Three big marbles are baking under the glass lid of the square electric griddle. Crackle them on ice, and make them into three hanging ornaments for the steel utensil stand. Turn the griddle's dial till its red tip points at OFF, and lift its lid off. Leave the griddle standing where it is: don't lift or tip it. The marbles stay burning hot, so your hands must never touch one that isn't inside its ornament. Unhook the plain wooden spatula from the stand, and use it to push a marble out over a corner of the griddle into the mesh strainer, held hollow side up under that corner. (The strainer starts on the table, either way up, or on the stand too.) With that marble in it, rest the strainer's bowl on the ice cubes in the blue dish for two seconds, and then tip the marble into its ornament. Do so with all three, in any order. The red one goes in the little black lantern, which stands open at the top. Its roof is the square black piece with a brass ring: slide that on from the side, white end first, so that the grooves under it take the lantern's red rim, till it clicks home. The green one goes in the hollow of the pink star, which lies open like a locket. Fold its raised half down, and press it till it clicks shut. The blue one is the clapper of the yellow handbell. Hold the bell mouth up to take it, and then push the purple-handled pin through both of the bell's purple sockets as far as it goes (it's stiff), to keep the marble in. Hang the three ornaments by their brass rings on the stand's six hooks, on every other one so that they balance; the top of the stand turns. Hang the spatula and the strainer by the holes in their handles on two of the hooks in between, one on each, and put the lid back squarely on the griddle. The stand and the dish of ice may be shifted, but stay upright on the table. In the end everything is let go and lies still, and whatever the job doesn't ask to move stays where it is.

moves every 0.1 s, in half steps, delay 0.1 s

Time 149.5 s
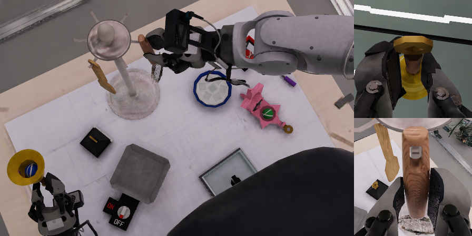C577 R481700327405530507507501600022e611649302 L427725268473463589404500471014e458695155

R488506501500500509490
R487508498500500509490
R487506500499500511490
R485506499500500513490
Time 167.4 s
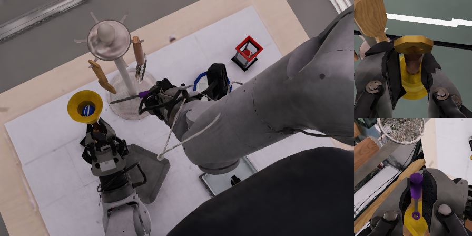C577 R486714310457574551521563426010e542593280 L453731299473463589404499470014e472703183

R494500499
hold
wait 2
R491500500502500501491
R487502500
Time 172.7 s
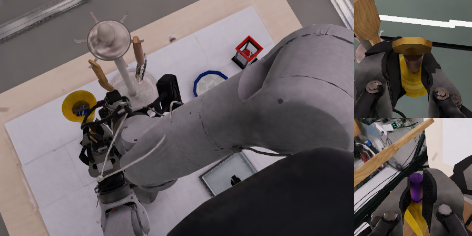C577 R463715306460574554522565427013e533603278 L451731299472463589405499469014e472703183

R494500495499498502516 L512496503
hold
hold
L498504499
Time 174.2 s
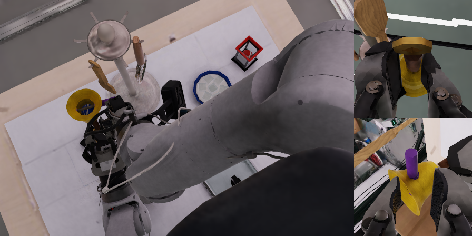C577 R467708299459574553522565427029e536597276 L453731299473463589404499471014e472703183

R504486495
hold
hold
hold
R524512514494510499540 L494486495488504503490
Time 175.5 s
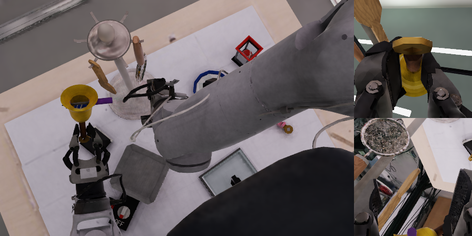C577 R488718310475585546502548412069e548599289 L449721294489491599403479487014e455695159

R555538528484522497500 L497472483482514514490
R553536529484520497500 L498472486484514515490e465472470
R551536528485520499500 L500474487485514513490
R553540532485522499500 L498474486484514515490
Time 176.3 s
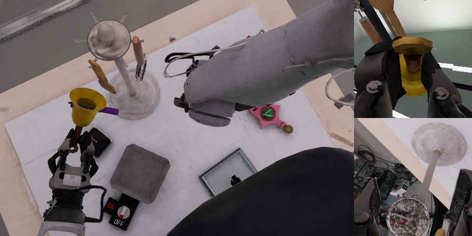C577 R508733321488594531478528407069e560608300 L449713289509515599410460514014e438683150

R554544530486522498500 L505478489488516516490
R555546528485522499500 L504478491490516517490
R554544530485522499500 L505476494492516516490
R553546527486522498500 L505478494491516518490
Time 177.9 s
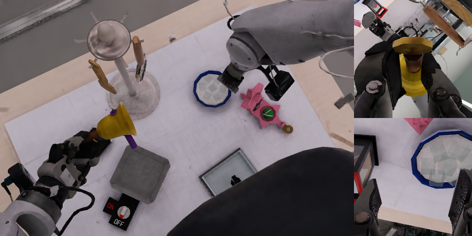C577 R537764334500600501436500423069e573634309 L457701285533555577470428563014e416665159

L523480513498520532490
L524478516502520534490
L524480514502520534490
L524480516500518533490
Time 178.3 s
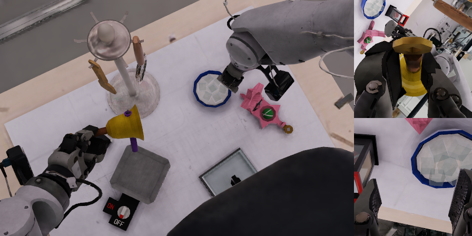C577 R537764334500600501436500423069e573634309 L461698287529564571498426567014e414666168

L525480518500518533490e484490563
L526480521502516534490e482482567
L520484518500516538490
L524486520501516536490
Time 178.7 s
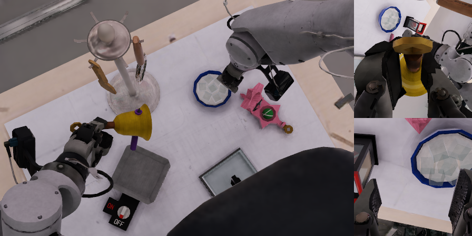C577 R537764334500600501436500423069e573634309 L465696290519571568524430567014e411664181

L523484522503516537490
L521488521502514538490
L518488522502514538490
L518488524502514538490e493414590
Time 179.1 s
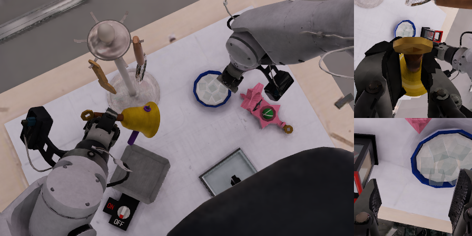C577 R537764334500600501436500423069e573634309 L469694294507574567547439563014e409653197

L512488526501510540490e504412590
L510490527501510540490
L511490527501510540490
L510492527501508540490e536422583
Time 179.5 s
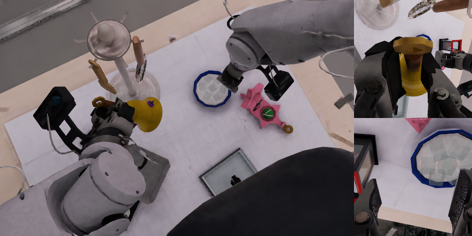C577 R537764334500600501436500423069e573634309 L471692299491574567566454560014e411639214

L510490527503508541490
L506490525503506541490
L505494522502506538490e555436566
L503494517501504525490e542442542
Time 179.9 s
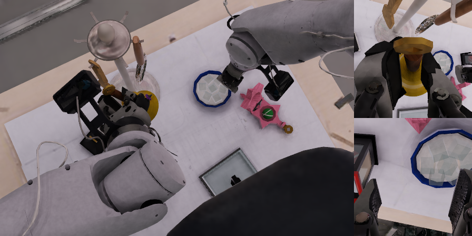C577 R537764334500600501436500423069e573634309 L473691303474569568578474556014e419627228

L497492516502502523490
L495494515501500525490
L499496515501502525490e555448537
L499496517502502528490e566438538
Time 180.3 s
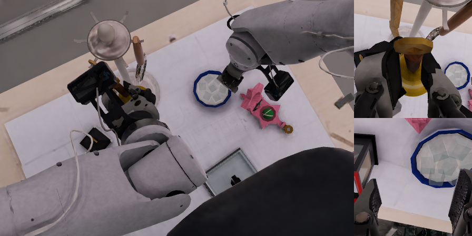C577 R537764334500600501436500423069e573634309 L473691305464564568582486556014e428618236

L491492518502502534490
L493494514501502527490
L498498508501500512490e535474514
L498498504e520478505
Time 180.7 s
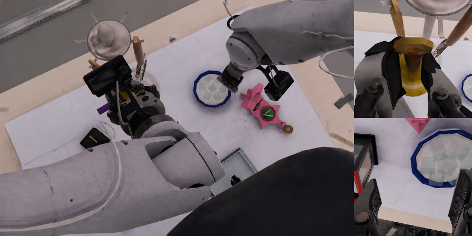C577 R536764334500600501436500423069e573634309 L472690308455557569583499555014e438611241

L499496502
hold
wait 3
L511512505493500497490
L523526508485500491490
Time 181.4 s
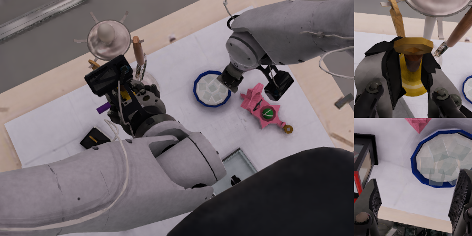C577 R536764334500600501436500423069e573634309 L472691308455558568583500556014e441609242

L532536513480500486490e524492511
L533538515481500484490e532486513
L516516514492500494490
L495508515
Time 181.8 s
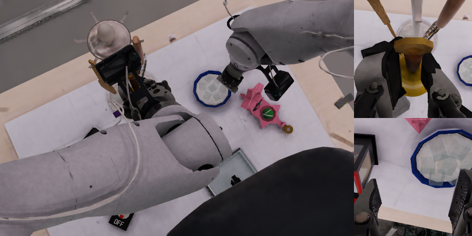C577 R536764334500600501436500423069e573634309 L478697310460570560583499556014e444608244

L487514518e518486504
L487518518501500503490e528480507
L484510519506500507490
L487508518508500506490
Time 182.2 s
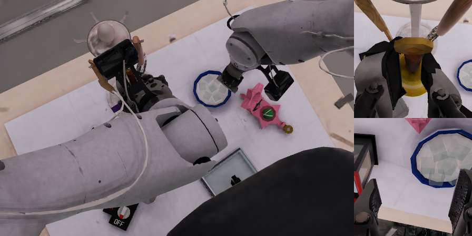C577 R536764334500600501436500423069e573634309 L476700314459568561583500556014e448606245

L489508515508500506490e536484508
L493508510508500506490e547476509
L490498513511500510490
L487500514513500510490
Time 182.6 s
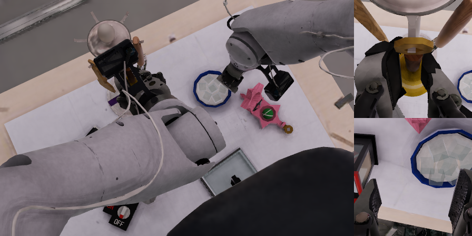C577 R536764334500600501436500423069e573634309 L474701316457562566583499556014e454605247

L490504513511500510490
L494504508506500505490e522500506
L496502503e516494503
hold
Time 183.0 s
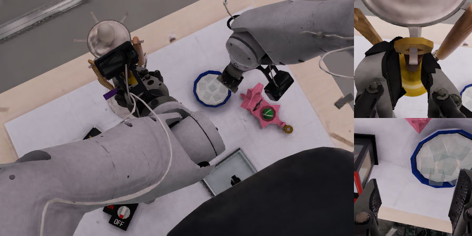C577 R536764334500600501436500423069e573634309 L473701318454556569583499556014e457606248

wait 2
L501506498
L501510498
L500512500
L500512500
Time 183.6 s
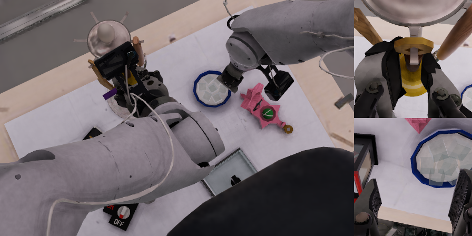C577 R536764334500600501436500423069e573634309 L473702318454556569583500556014e458606248

L500506500
hold
hold
hold
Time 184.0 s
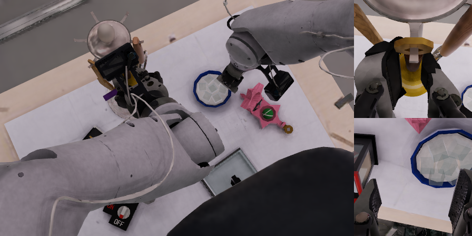C577 R536764334500600501436500423069e573634309 L473703318454556569583500556014e457606248

L496498498500510500490
L491496496500518500490
L482498491500524500490
L480498491500528500490
L476500491499528502490
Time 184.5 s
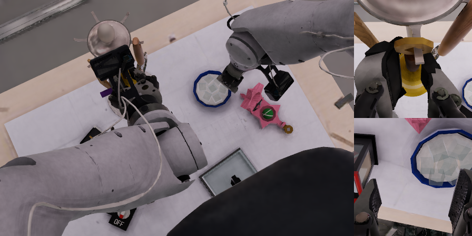C577 R536764334500600501436500423069e573634309 L472702318468556576592499540014e452603245

L477500493499528502490
L477500493499528502490
L474500494499526502490
L473500496499526502490
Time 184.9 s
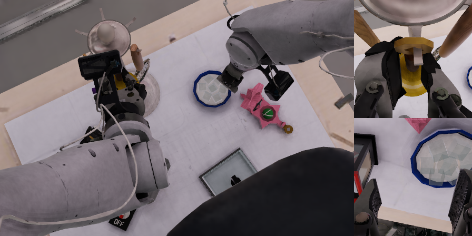C577 R536764334500600501436500423069e573634309 L468702317485556582598499519014e447598241

L474500499499528502490
L474498499499528502490
L473498501499528502490e474490479
L473498505499528502490e474494481
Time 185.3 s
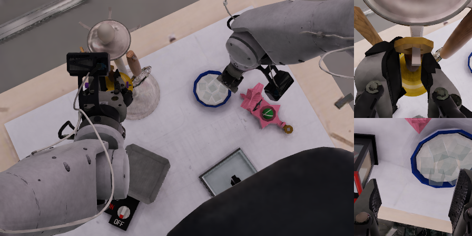C577 R536764334500600501436500423069e573634309 L466703317503556583600499497014e444595237

L472498509500526500490
L473498510501526503490
L473498510501526503490
L475498510499526502490
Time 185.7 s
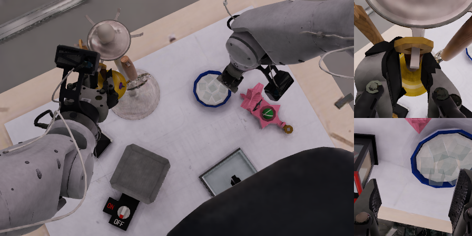C577 R536764334500600501436500423069e573634309 L463702318521556580597499476014e440595235

L474500512499528502490
L475500515502528501490
L475502515502526501490e477522498
L480502515501526503490e477524498
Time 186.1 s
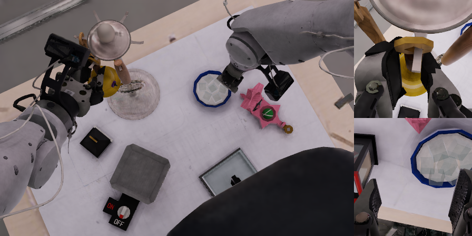C577 R536764334500600501436500423069e573634309 L459702320538556574589499455014e438597235

L482502514499524502490
L488502512500516500490
L488502512502514501490
L492500512500518500490
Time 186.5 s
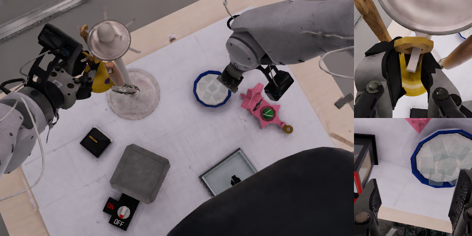C577 R536764334500600501436500423069e573634309 L458702322547556568582500443014e435601235

L490500513500516500490
L490502513502514501490
L496506509502512501490
L497504507500506500490
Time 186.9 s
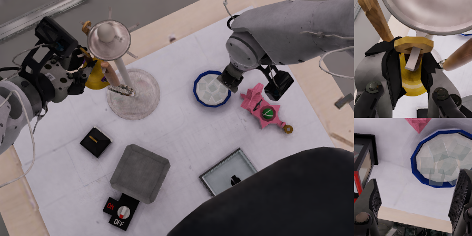C577 R536764334500600501436500423069e573634309 L456702324555556562575500433014e435605237

hold
hold
hold
L500502500500500500514
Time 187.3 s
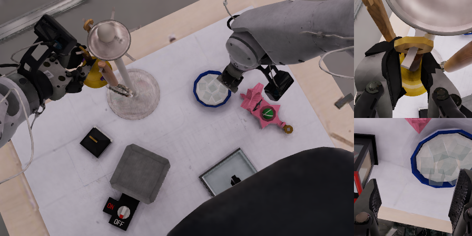C577 R536764334500600501436500423069e573634309 L456702324556556561574500433014e434606237

L500500500500500500514
L500500500500500500511
hold
hold
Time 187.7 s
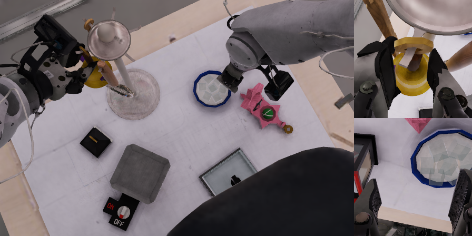C577 R536764334500600501436500423069e573635309 L456703324556556561574500433026e434606237

hold
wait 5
R503516499498498499460 L489500486
R504532497498498499460 L476500471
R506544496498500499460 L464500463
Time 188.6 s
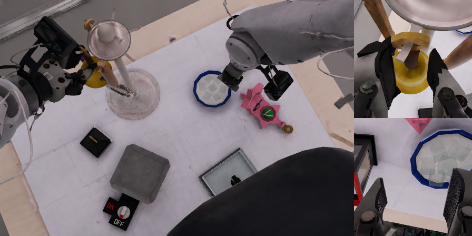C577 R537767334500600500437500423038e572637309 L454703322556556561574499432026e433605236

R504546495500500500462 L462498462
R511540490500500500474 L462498462
R517532482500500500490 L462500462
R529500476 L477500478e477498478
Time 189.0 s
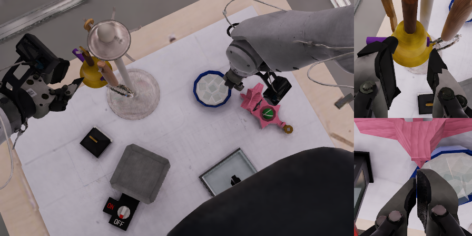C577 R538774333499600500436499423000e573641309 L447703314556556561574499432026e430604232

R541472470 L490500493e484500486
R543460470 L501496503
R545464470
R550478464
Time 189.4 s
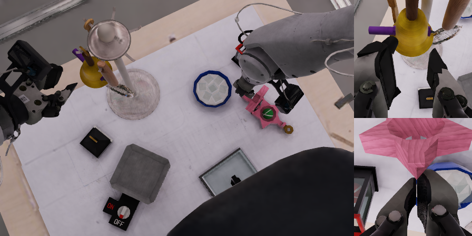C577 R546769326499600500437500423000e578635309 L446703313556556561574499433026e427604230

R551488462
R553504459
R549514461
R532510475
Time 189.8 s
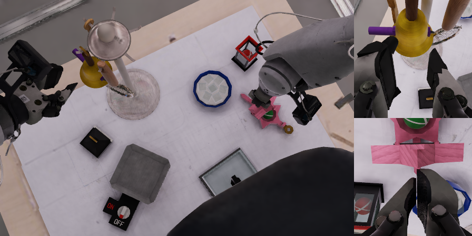C577 R554768320499600500437500423000e584632310 L446703313556556561574499433026e427604230

R527510475
R527512475
R531512472
R521508479
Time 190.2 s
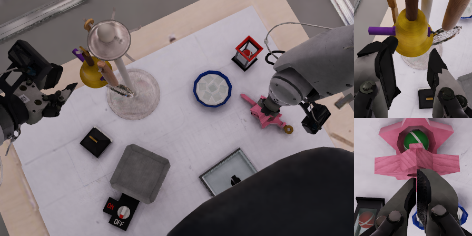C577 R560771314499600500436500423000e587633309 L446703313556556561574499433026e427604230

R514510484
R512514488
R511516490e512516499
R511514492
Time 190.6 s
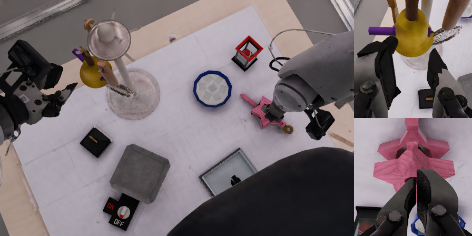C577 R562773312499600500437500423000e588634309 L446703313556556561574499433026e427604230

R508512493
R510512494
R509510495
R506506496
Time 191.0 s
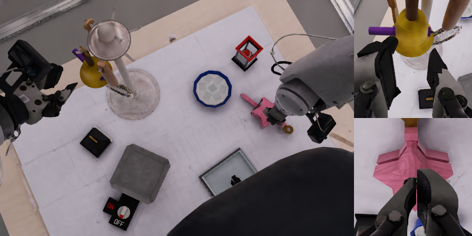C577 R563775311499600500436499423000e589636309 L446703313556556561574499433026e427604230

R504502500
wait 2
R502506501
R502512501
R502512501
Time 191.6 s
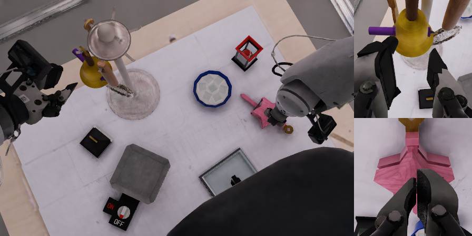C577 R564776311500600500436500423000e589637309 L446703313556556561574499433026e427604230

R500512500
R498514499
R498512499
R498512499
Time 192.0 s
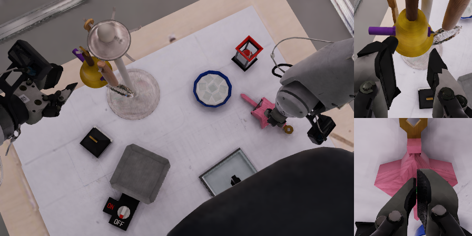C577 R564778311500600500436500423000e589639309 L446703313556556561574499433026e427604230

R500500500
hold
hold
hold
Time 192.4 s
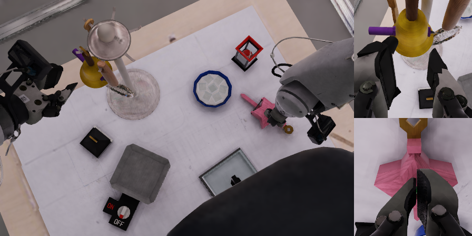C577 R564778311500600500436500423000e589638309 L446703313556556561574499433026e427604230

hold
R500480500
R500460500
R507452494505500504500
R518456486509500509500
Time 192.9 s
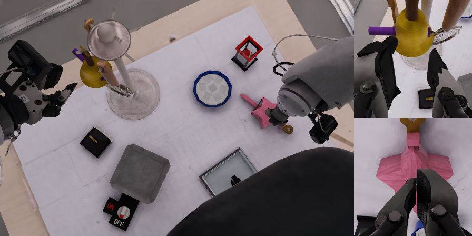C577 R564772311498600502437500423000e592635309 L446703313556556561574499433026e427604230

R532478471509502513540
R533496467511502514540
R533506467508502511531
R527506471505500509511
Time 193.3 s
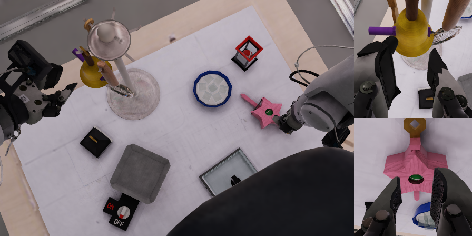C577 R570770306489599510437501423038e600632307 L446703313556556561574499433026e427604230

R518504480504500506500
R516506485505502504500
R512508488504502506500
R513510486504500506500
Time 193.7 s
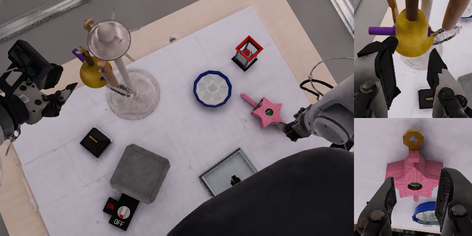C577 R572771304484598513436500423039e604634306 L446703313556556561574499433026e427604230

R512510488504500506500e497510501
R512510488502500505500e492508503
R514510489503500504500
R510508494
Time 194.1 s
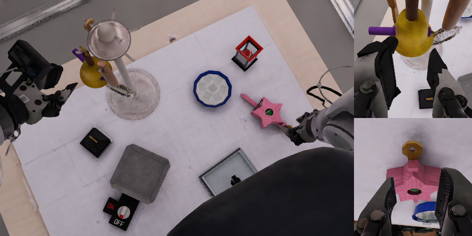C577 R574773302480597516436500423039e605635306 L446703313556556561574499433026e427604230

R506504496
hold
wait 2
R500518504502498501500
R500532509
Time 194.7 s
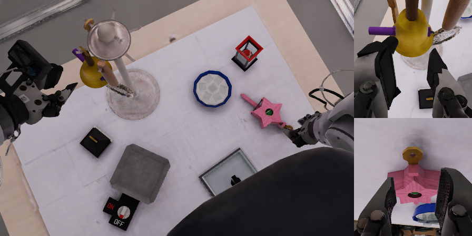C577 R575774302480596517436500423039e605638306 L446703313556556561574499433026e427604230

R500536504500496500500
R496530503
R495524502e473520505
R495518502e475516506
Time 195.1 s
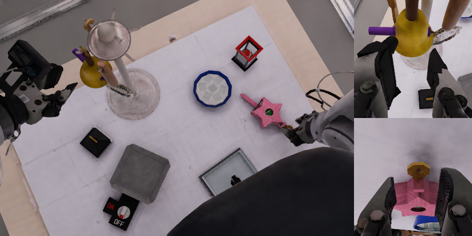C577 R575780303479596517437500422039e603642306 L446703313556556561574499433026e427604230

R496516500
R498516499
R496516500
R495516502
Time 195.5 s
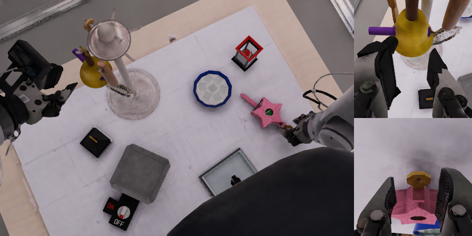C577 R574783304480596517438501422039e600645307 L446703313556556561574499433026e427604230

R496510500
R496504498
hold
hold
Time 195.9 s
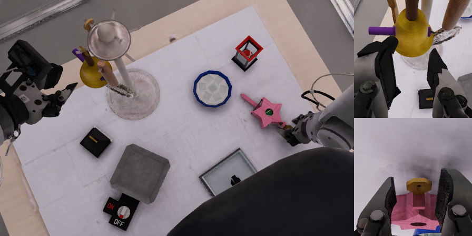C577 R574785304480596517438500422039e599646307 L446703313556556561574499433026e427604230

hold
hold
hold
R500500500500500500470
R500500500500500500470
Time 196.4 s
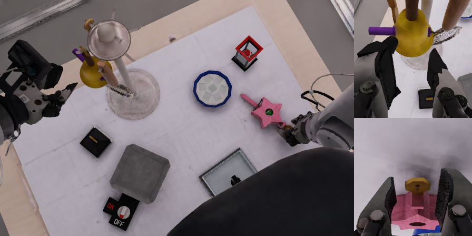C577 R574785304480596517438500422029e599646307 L446703313556556561574499433026e427604230

R500500500500500500480
R500500500500500500487
R500500500500500500487
R500500500500500500487
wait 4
R500474500 L507492490499490502500
R500448500 L517484479499478502500
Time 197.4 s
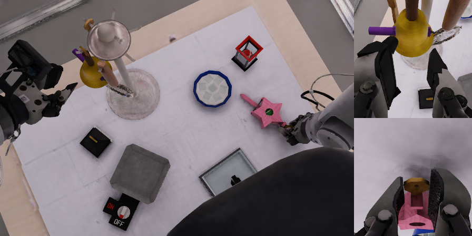C577 R574783303480596516438500422023e600644307 L446702313553557563576500435026e428601229

R496446503492510503490 L528474469497470501500
R494456504484520506490 L531470466496464500500
R488460507479526508490 L538466467496462498500
R482460509476528509490 L544464472498464499500e509452462
